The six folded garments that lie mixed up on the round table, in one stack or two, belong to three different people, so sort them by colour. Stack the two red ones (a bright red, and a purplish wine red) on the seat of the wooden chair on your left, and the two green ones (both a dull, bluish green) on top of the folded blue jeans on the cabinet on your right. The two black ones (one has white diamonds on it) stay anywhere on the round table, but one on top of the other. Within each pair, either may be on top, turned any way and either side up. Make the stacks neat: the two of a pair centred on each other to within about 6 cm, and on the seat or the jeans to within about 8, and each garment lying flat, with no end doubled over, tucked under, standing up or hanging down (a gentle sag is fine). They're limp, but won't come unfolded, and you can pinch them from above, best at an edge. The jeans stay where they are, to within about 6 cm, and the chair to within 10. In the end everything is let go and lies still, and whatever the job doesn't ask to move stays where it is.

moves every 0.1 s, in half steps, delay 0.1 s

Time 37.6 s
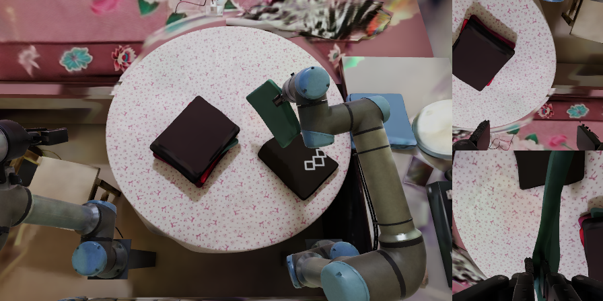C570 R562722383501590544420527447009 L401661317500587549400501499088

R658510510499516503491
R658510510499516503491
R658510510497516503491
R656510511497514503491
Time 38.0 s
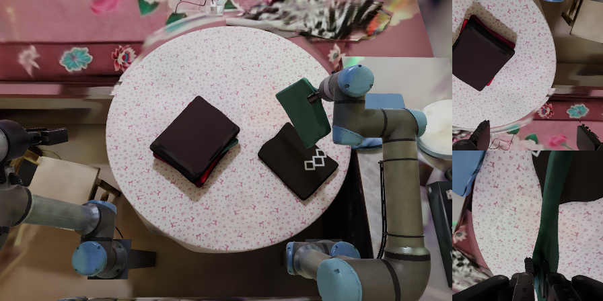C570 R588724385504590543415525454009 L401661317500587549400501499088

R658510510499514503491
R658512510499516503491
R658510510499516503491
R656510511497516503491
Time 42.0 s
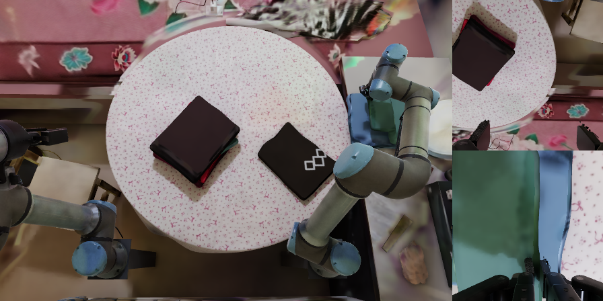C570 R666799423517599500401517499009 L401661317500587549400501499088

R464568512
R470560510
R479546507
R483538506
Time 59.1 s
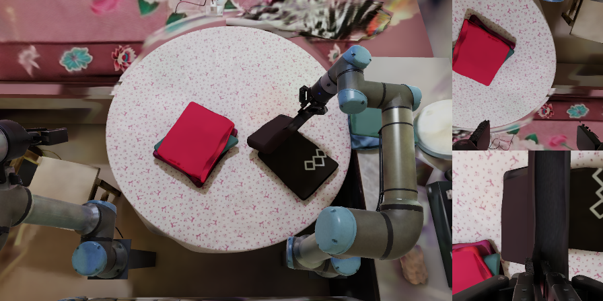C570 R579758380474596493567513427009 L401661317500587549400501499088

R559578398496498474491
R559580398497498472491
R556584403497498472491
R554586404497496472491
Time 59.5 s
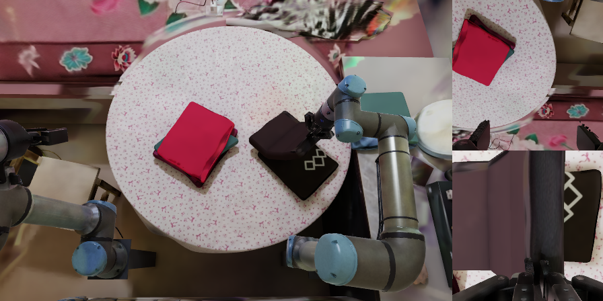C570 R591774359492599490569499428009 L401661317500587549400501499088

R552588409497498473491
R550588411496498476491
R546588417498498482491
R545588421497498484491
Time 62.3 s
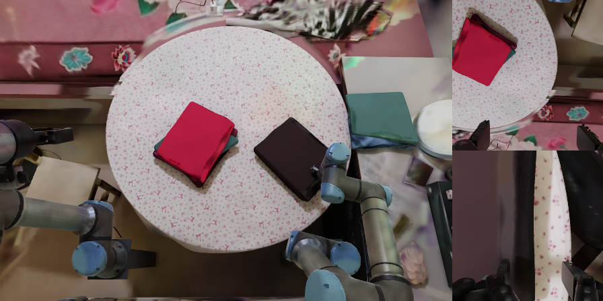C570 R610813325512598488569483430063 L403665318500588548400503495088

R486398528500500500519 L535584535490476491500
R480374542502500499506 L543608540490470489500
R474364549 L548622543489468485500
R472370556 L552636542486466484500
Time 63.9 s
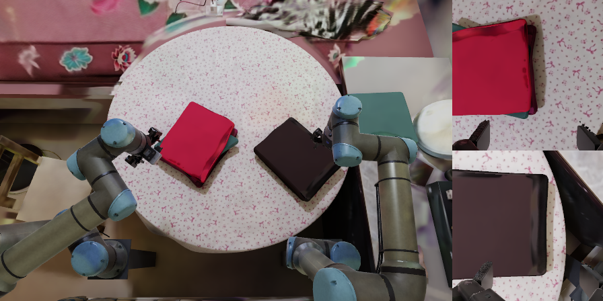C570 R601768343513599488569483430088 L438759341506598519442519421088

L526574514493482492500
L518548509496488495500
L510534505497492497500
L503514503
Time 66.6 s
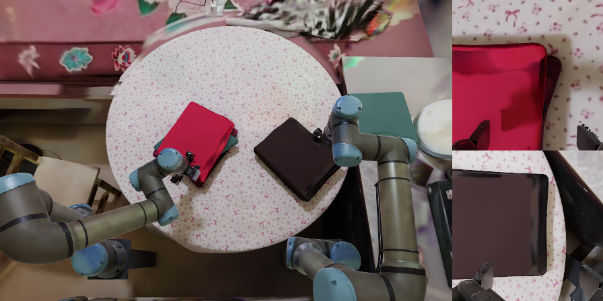C570 R601768343513599488569483430088 L463820341508598515453517414088

hold
L500500500500500500460
L500500500500500500460
L500500500500500500460
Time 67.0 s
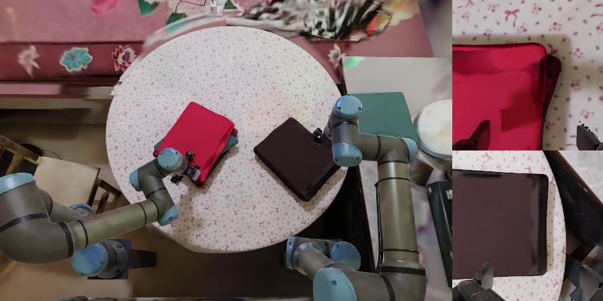C570 R601768343513599488569483430088 L463820341508598515453517414071

L500500500500500500460
L500500500500500500460
L500500500500500500460
L500500500500500500467
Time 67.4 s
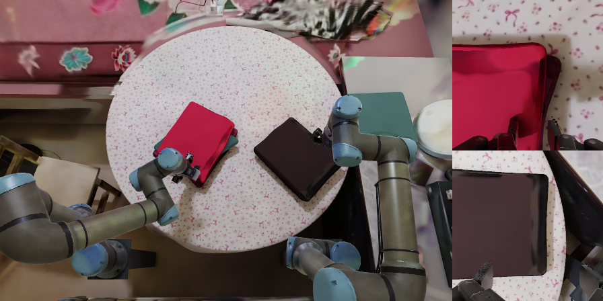C570 R601768343513599488569483430088 L463820341508598515453517414025

L500500500500500500483
L500500500500500500491
L500500500500500500491
L500500500500500500491
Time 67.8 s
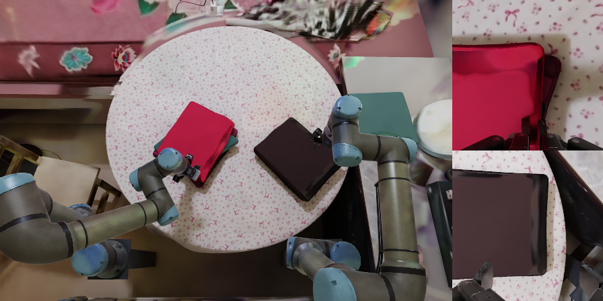C570 R601768343513599488569483430088 L463820341508598515453517414010

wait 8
L501492502
L501484502
L500460506
L501442508
L503410514
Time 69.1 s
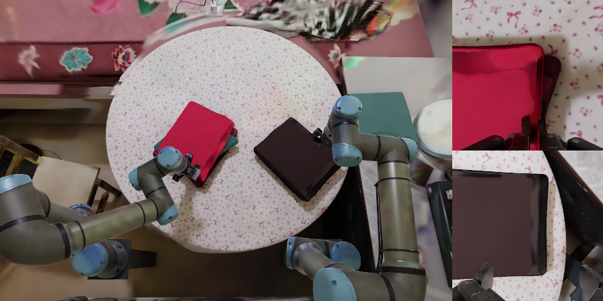C570 R601768343513599488569483430088 L463815341508599515453517414010

L503394514
L505372521499500498491
L506364525499500496491
L510356537498498494491
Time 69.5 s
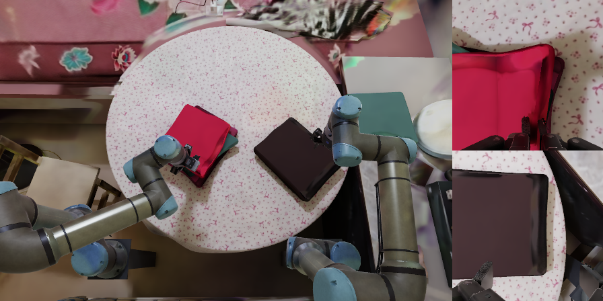C570 R601768343513599488569483430088 L464792345509599515453517414010

L510354543496498493491
L514352554494500489491
L516352560494500487491
L518352566493500485491
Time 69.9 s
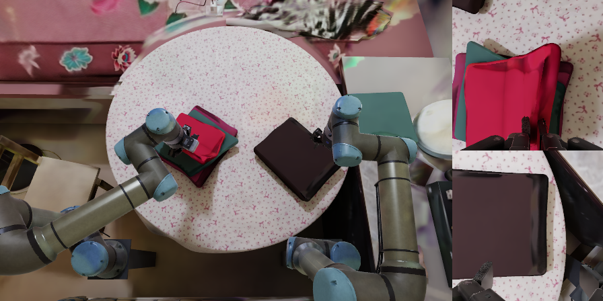C570 R601768343513599488569483430088 L466768353514598512454517413010

L519352570491500486491
L518362566491500486491
L517370562491500486491
L513396551494500489491
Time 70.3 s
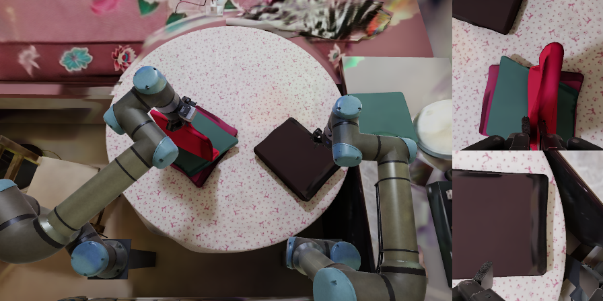C570 R601768343513599488569483430088 L470742365523597507456517412010

L512414542495500491491
L507446527498500494491
L504462520
L501486508
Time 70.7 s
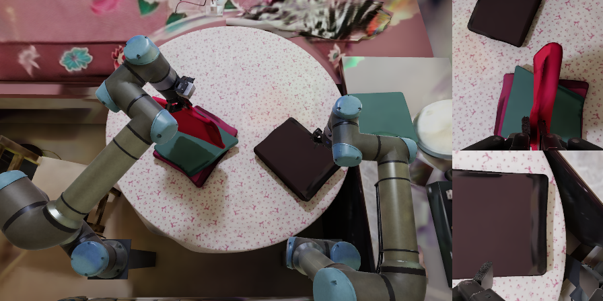C570 R601768343513599488569483430088 L472726372528596505457517412009

L501494504
hold
hold
hold
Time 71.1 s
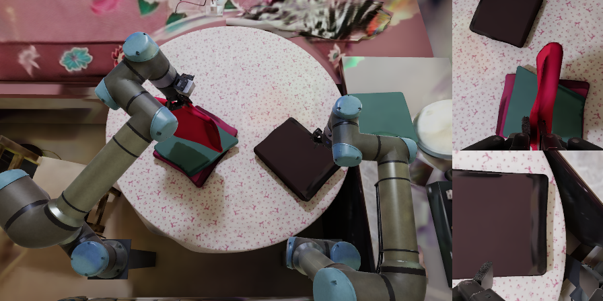C570 R601768343513599488569483430088 L472726372528596505457517412009

hold
hold
hold
hold
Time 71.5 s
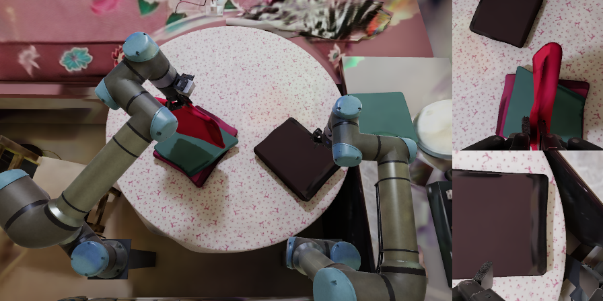C570 R601768343513599488569483430088 L472726372528596505457517412009

hold
hold
hold
hold
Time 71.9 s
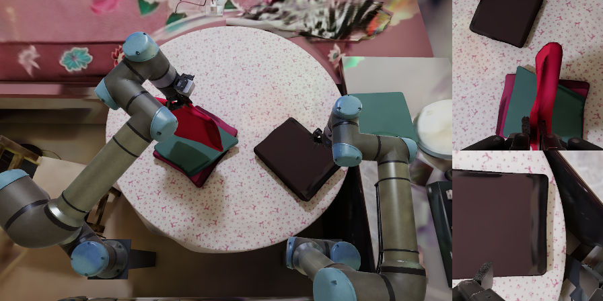C570 R601768343513599488569483430088 L472726372528596505457517412010

L496500501497500499491
L490500501
L472502503
L457502504
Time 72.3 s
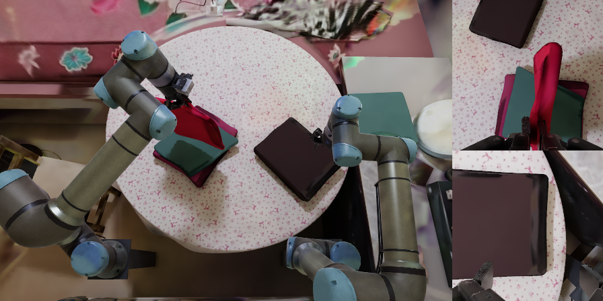C570 R601768343513599488569483430088 L470726373529596504457516411010

L435502507500498500491
L422502507
L400504510500496500491
L388504512500496500491
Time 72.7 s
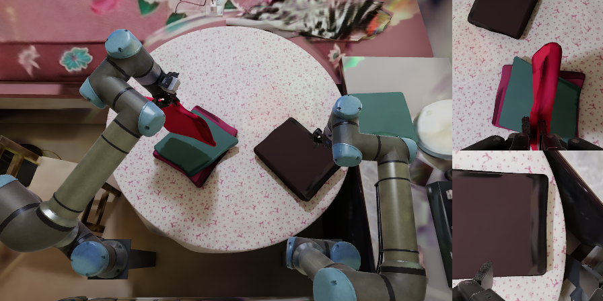C570 R601768343513599488569483430088 L457726375529596504458516411010

L368506515500494500491
L355506515500494500491
L343508517500494500491
L339508518500494500491
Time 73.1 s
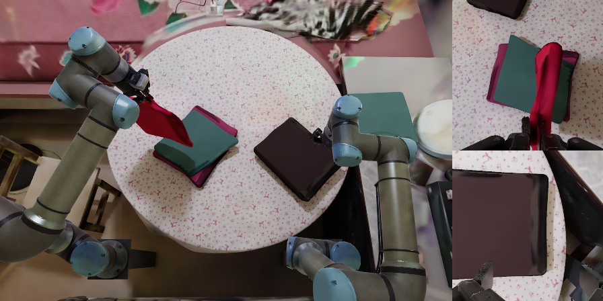C570 R601768343513599488569483430088 L431728378528596505461516409010

L337508519500494500491
L337506517500494500491
L339508516500494500491
L339508518
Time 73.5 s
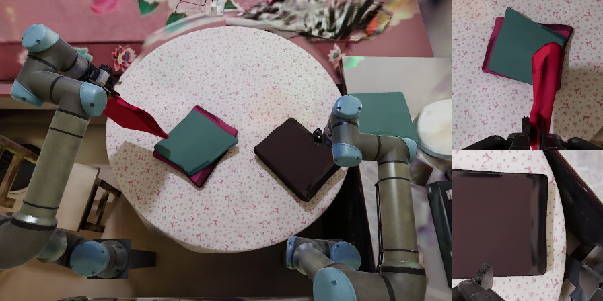C570 R601768343513599488569483430088 L401729382528596506465517408010

L340510520500494500491
L338510521500494500491
L339510518500492500491
L339510518
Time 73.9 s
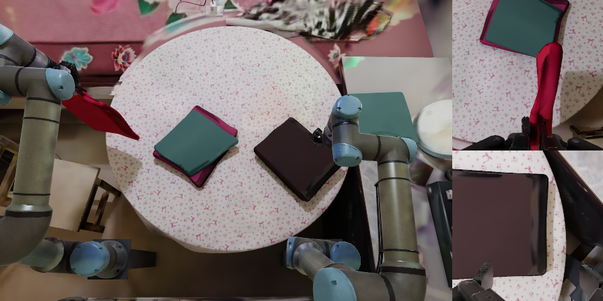C570 R601768343513599488569483430088 L375731385528596508468517407010

L341510517498494501491
L342512519498494501491
L352524518500494500491
L362536517500494500491
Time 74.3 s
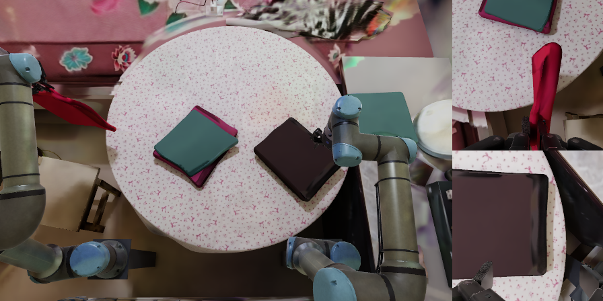C570 R601768343513599488569483430088 L342733389527596508472516406010

L380556515
L393566513500494500491
L410588509500494500491
L420600508499494498491
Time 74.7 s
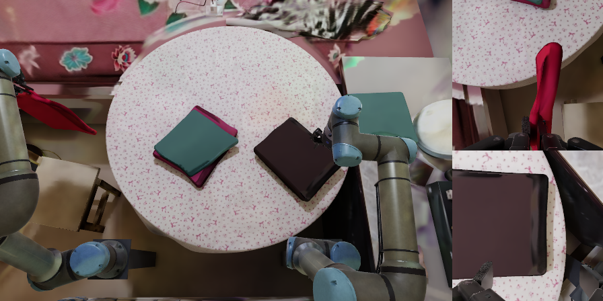C570 R601768343513599488569483430088 L324743391527596510474517405010

L439620508497494499491
L451632506500494500491
L469648502500494500491
L475656500500494500491
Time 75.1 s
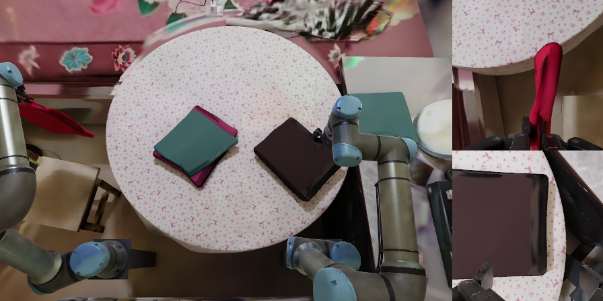C570 R601768343513599488569483430088 L312768393527596511479517404010

L479662501498494501491
L478662499498494501491
L478656492500494500491
L480652484
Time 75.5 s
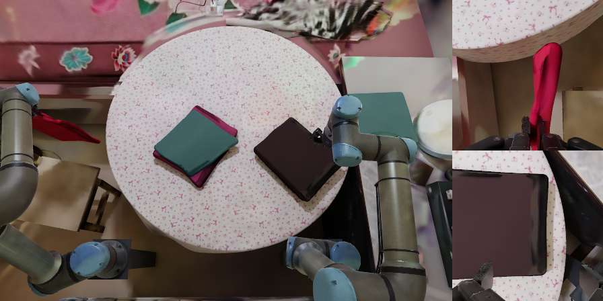C570 R601768343513599488569483430088 L308797393526596511482517403010

L479640469500494500491
L480632458
L478618442
L479612431499498498491
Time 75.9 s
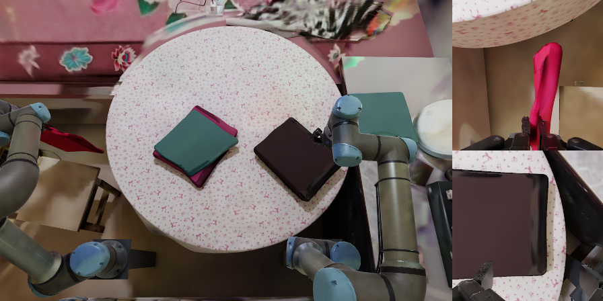C570 R601768343513599488569483430088 L304822386526596512485517403010

L477598413
L478590404500498500491
L478580389499498504491
L477574381
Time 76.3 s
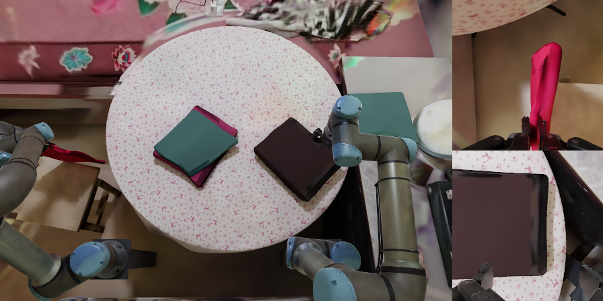C570 R601768343513599488569483430088 L300837371526596513486517402010

L477570375501500508491
L475570375501500510491
L478574379503500514491
L476576379503500514491
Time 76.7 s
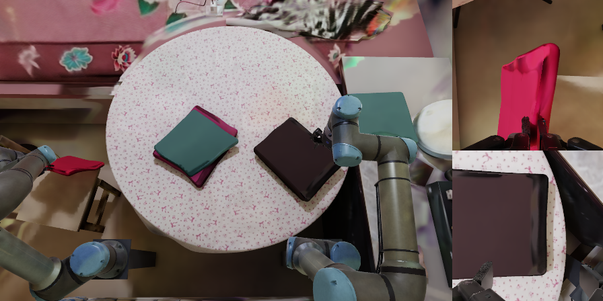C570 R601768343513599488569483430088 L295852346520597514485517403010

L480584382503500514491
L479586387503500514491
L481590393503500514491
L481592394501500515491
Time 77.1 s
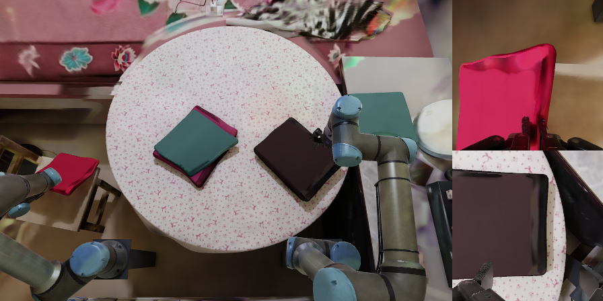C570 R601768343513599488569483430088 L291868326511598516483518403010

L483594400499500511491
L485594406501500508491
L487594416
L489592423501500504491
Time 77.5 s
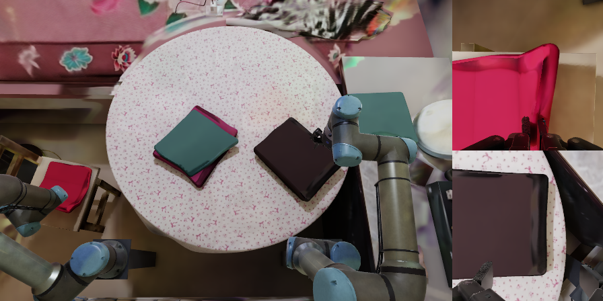C570 R601768343513599488569483430088 L288885309505598517482517403010

L490582438
L493574448
L495562460
L497554465
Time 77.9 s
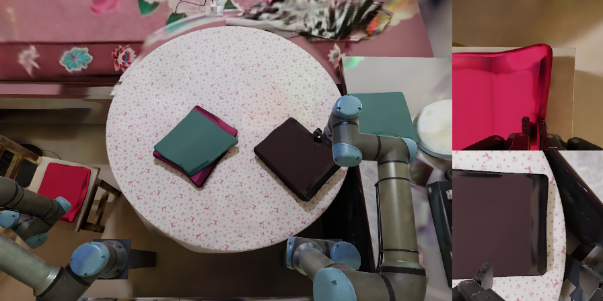C570 R601768343513599488569483430088 L286899298504598517482517403010

L497542478
L498534482
L499522492
L500514494
